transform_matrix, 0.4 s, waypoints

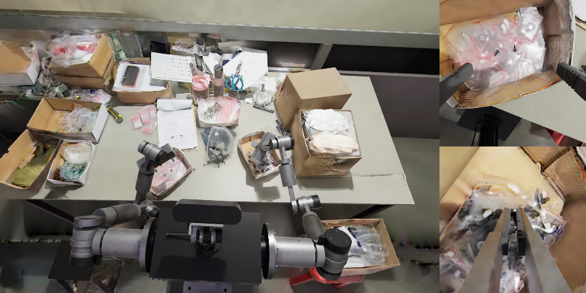R 574 -214 41, 39 10 -92, 83 -47 30, 6. L 409 251 140, 20 -6 -98, 54 -82 16, 91. Camera -107 -26 1298, 48 1 -88, 5 -100 2
right matrix: 0.404 0.829 0.388 0.574 0.875 -0.474 0.102 -0.214 0.268 0.298 -0.916 0.041; gripper: 0.006
left matrix: 0.814 0.543 0.205 0.409 0.564 -0.824 -0.059 0.251 0.136 0.164 -0.977 0.140; gripper: 0.091

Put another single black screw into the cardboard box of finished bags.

right matrix: 0.404 0.828 0.389 0.575 0.875 -0.474 0.101 -0.215 0.268 0.299 -0.916 0.040; gripper: 0.000
left matrix: 0.815 0.543 0.200 0.408 0.563 -0.824 -0.058 0.251 0.133 0.160 -0.978 0.138; gripper: 0.092
